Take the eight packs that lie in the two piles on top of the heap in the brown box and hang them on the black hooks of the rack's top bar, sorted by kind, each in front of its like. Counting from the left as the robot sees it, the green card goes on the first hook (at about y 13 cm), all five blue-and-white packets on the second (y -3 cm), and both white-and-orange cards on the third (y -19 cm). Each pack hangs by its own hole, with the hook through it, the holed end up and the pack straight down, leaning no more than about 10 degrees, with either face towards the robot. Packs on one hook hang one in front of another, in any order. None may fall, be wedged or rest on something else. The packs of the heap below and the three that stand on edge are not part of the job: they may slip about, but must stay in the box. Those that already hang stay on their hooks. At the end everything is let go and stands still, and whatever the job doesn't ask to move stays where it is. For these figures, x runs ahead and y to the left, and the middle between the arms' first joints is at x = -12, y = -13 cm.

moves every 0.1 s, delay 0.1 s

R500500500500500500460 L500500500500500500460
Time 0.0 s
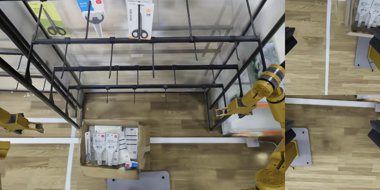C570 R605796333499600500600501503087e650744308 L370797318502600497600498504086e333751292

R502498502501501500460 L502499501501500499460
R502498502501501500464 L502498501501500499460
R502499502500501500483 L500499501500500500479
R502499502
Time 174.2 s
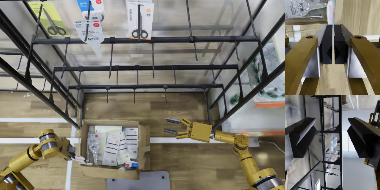C570 R531822332406520527472497404044e633788242 L405852296504599487499487401002e354781269

L501500508
L501501512
L500500509
L500489513
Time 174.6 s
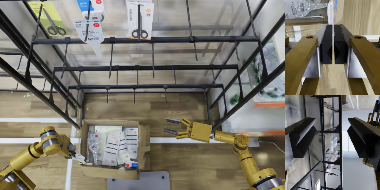C570 R531822332406520527472497404044e633788242 L405851299503599486499486401002e355780272

L500480519
L502465524
L502455522
L503471516
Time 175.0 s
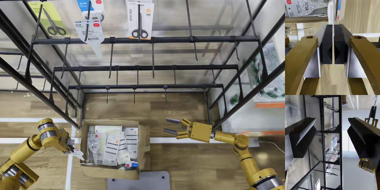C570 R531822332406520527472497404044e633788242 L405840305502599485499485401002e357778278

L503490508
hold
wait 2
L504503502499500499499e501500501
L514512506500500498499e505501500
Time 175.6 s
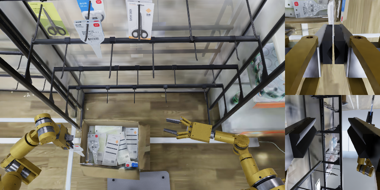C570 R531822332406520527472497404044e633788242 L406837307504599486499486401002e360777282

L526523512502500497499e510504499
L535533516503501497499e514505498
L539542520504502497499e517506497
L539547523506504497499e519507496
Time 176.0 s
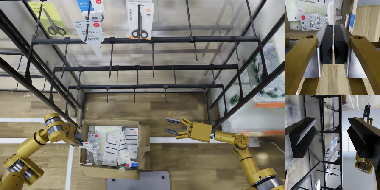C570 R531822332406520527472497404044e633788242 L423852317510599493496493400002e365778281

L537549524508505498499e520507495
L533548522509507499499e520506495
L529543519509508500499e520506495
L523536516508507501499e518505495
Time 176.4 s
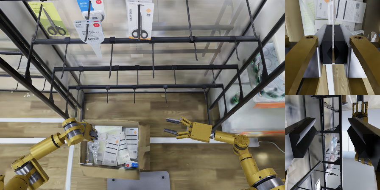C570 R531822332406520527472497404044e633788242 L435869326512599504487506401002e371780279

L518527512506507501499e514503497
L511516507504505500499e508502498
L504506502e502501498
hold
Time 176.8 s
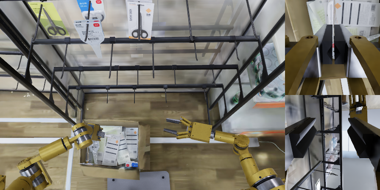C570 R531822332406520527472497404044e633788242 L441876329513599510480512403002e376781278

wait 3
L499501500
L499502500
L498502500
L499502500
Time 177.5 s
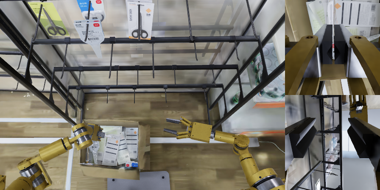C570 R531822332406520527472497404044e633788242 L441877329513599510480512403002e376782277

L499503500499499501499
L499503500
L500502501
L500502501
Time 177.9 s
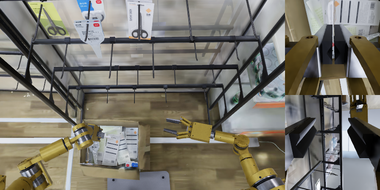C570 R531822332406520527472497404044e633788242 L440879329512599509481511402002e376782277

L500502500
L500502500
L500502500
L500502500
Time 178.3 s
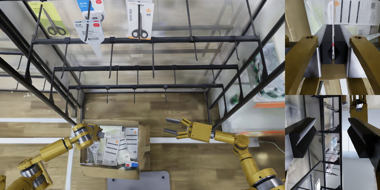C570 R531822332406520527472497404044e633788242 L440879329512599509481511402002e376782277

L500502500
L500502500
L500502500
L500503500
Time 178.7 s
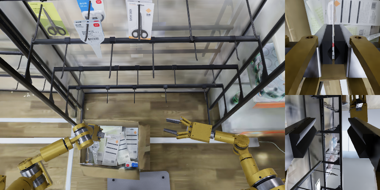C570 R531822332406520527472497404044e633788242 L440880329512599509481511402002e376782277

L500503500
L500502500
L500502500
L500500500
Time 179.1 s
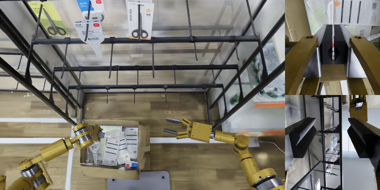C570 R531822332406520527472497404044e633788242 L440881329512599509481511402002e376782277

L500500500
L500499500
hold
L500498500
L500497500
L501498500
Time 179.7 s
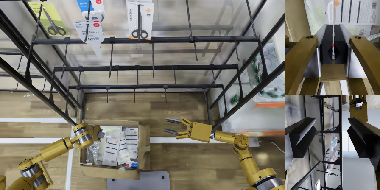C570 R531822332406520527472497404044e633788242 L440880329511599509481511402002e377782277

L501500500
L501502500
L501502500
L500502500
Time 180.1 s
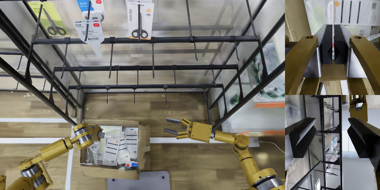C570 R531822332406520527472497404044e633788242 L440880329512599509481511402002e377782277

L500502500
L500500500
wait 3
L501498502
L501496504501501499499
L502495509
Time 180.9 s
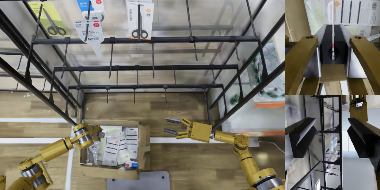C570 R531822332406520527472497404044e633788242 L440880329512599509480511403002e377781278

L502495512
L503494515
L503494515
L502497512
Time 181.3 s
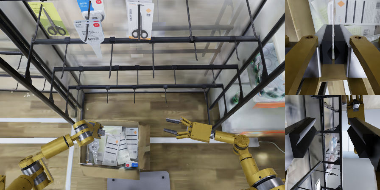C570 R531822332406520527472497404044e633788242 L441879334512599509480512403002e378780280

L502501509
L501503505
L500504502
L500503497
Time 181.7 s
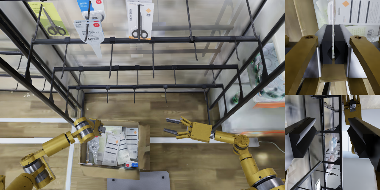C570 R531822332406520527472497404044e633788242 L441880337512599510480512403002e379779282

L499503494
L499502493
L498503491
L498504489
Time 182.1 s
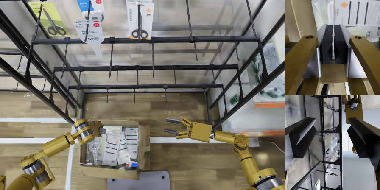C570 R531822332406520527472497404044e633788242 L441880334513599510480513403002e378780280

L497504487
L497504489
L499501493
L500499497499499500498
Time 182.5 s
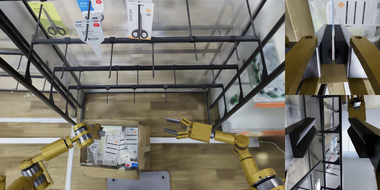C570 R531822332406520527472497404044e633788242 L440881332513599511480513403002e377781278

L501496497
L501493497
L500492496500499500498
L498493494500498500498
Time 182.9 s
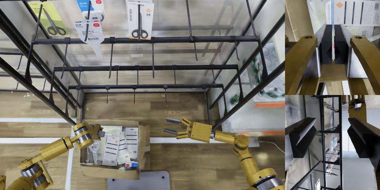C570 R531822332406520527472497404044e633788242 L440879330512599510482512402002e376782277

L495493492500497500498
L494493490500496500498
L493492489500495500498
L493491487500495500498
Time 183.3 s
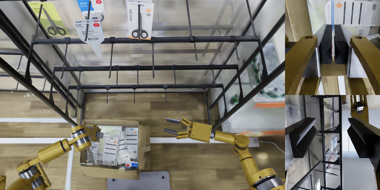C570 R531822332406520527472497404044e633788242 L438875327511599511488513402003e374783275

L491486484499494501498
L490481482497492502498
L492477484496492502498
L494476486495493501497
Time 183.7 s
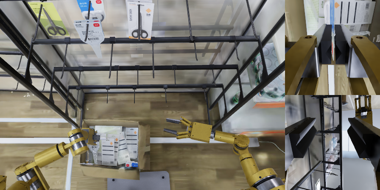C570 R531822332406520527472497404044e633788242 L432867319507599507500507400003e373783273

L500478490494497501497
L504481492494500501500
L507482496495501501500
L506484497495501502500
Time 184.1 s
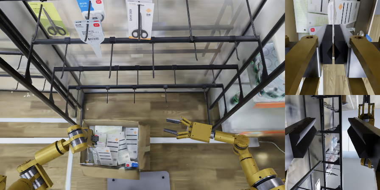C570 R531822332406520527472497404044e633788242 L433860315504600498500498400002e377782277

L506487496495501502499
L506488495495501501499
L504491492494501501499
L504493490494501501499
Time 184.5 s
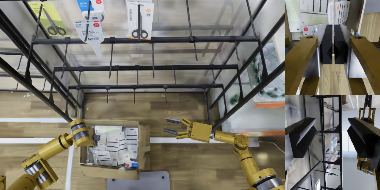C570 R531822332406520527472497404044e633788242 L434856312502600491499491400002e381780281

L503494489496501501499
L502494488
L501495487499500500499
L501497489
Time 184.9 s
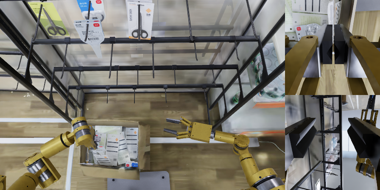C570 R531822332406520527472497404044e633788242 L435854308500599487499487401002e383780281

L501498488
L501498487
L501498485
L501498486
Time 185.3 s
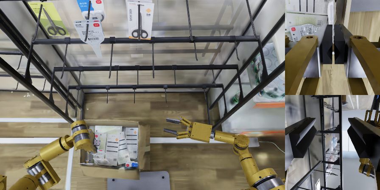C570 R531822332406520527472497404044e633788242 L435853302501599487499487401002e383781279

L501498486
L500499485
L501499488
L500500489
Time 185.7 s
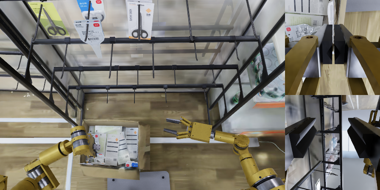C570 R531822332406520527472497404044e633788242 L435852296501599486499487401002e382783275

L500500489
L500500492
L500500497
L500500501
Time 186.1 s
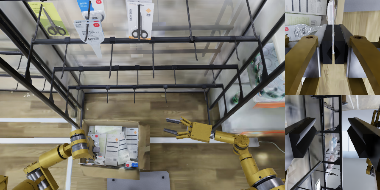C570 R531822332406520527472497404044e633788242 L435852295501599487499487401002e382784274

L500500503
L500500508
L500500513
L499499510
L500489513
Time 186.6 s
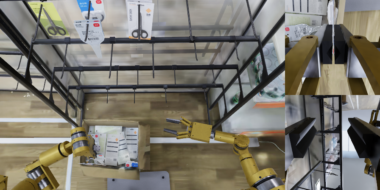C570 R531822332406520527472497404044e633788242 L435852298501599486499486401002e383782278

L500480519
L501465523
L501455522
L503471515
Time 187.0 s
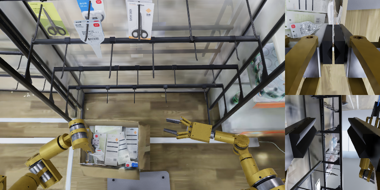C570 R531822332406520527472497404044e633788242 L434839306500599486499486401002e386779283

L503490507
hold
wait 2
R499502501e499501502
R497505505503500499500e494502502
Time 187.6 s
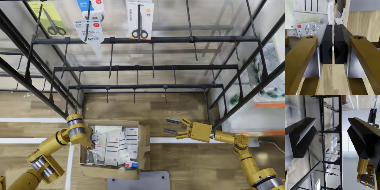C570 R531822332406520527472497404044e632788242 L435837307501599487499487401002e387777286

R494510510506501498500e488504503
R490514514508502498500e482506503
R486518516510502498500e476507505
R481520517511502497500e471508507
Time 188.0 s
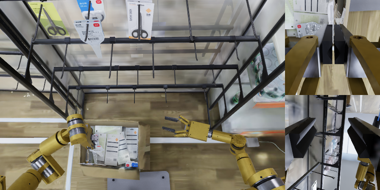C570 R528828337407521531470511405044e626790244 L435837307501599487499487401002e387777286

R475521516512501497500e467508508
R468522513513500496500e464507509
R462521510513499496500e461505510
R456519505513498496500e460503511
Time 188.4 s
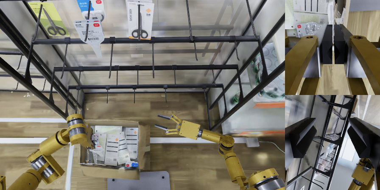C570 R515840343409522535473535410044e611793248 L435837307501599487499487401002e387777286

R451517502513497496500e459501511
R448513496513495496500e460499512
R446508493513494497500e461497512
R446505490512494497500e464496511
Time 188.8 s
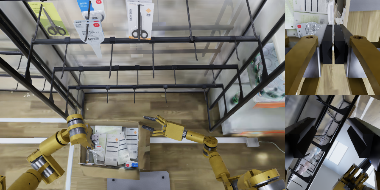C570 R494847341408522533484554418044e596792252 L435837307501599487499487401002e387777286

R449502487511494498500e467495510
R454499486510494499500e472494509
R461497488507495499500e477494508
R471497490506496499500e483495505
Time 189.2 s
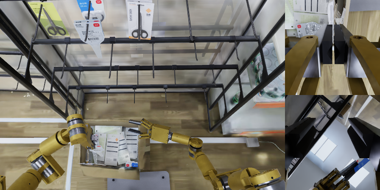C570 R478848336407521529491565424044e587791256 L435837307501599487499487401002e387777286

R482497494504497500500e489497504
R493498498e495499502
R498499500
hold
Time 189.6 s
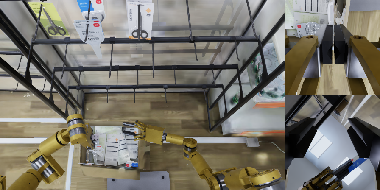C570 R474847334406520526494567426044e583790257 L435837307501599487499487401002e387777286

hold
hold
L503501506502500497499
L506502511505500494499
L505502513506500493499
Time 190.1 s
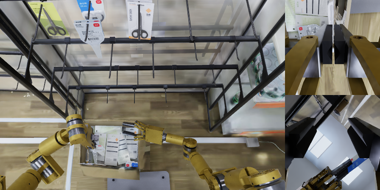C570 R473847334406520526494567426044e583790257 L437837309505599490498490401002e385777285

L504502511506500494499
L504503511506500495499
L505504511507500494499
L505504512507500494499
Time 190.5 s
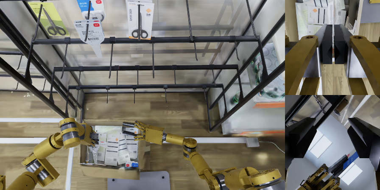C570 R473847334406520526494567426044e583790257 L440838314515599500498500400002e380780282

L504504511507500495499
L505505511507500496499
L505506510508500497499
L505506510508501498499
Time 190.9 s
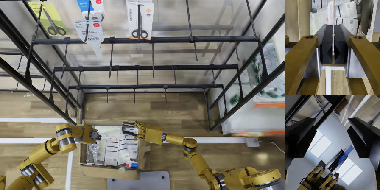C570 R473847334406520526494567426044e583790257 L443840320522597511498512401002e375782277

L506506508508501498499
L503504504505500499499
L503506503505501499499
L506506509508501499499
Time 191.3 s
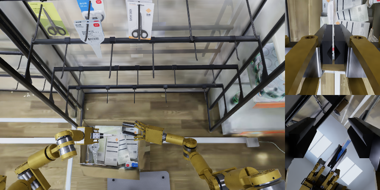C570 R473847334406520526494567426044e583790257 L446841323525595520498522402002e372784272

L505508508509501500499e500507482
L506507507508501500499e501507482
L508508506507501500499
L508508508509502500499
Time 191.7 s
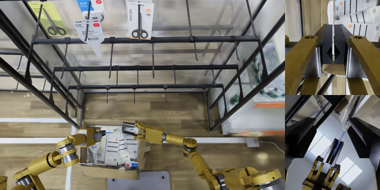C570 R473847334406520526494567426044e583790257 L450843328527590534496536407002e370786265

L507509508509501500499
L505510506508501500499
L506509507508501500499
L505509507509501500499
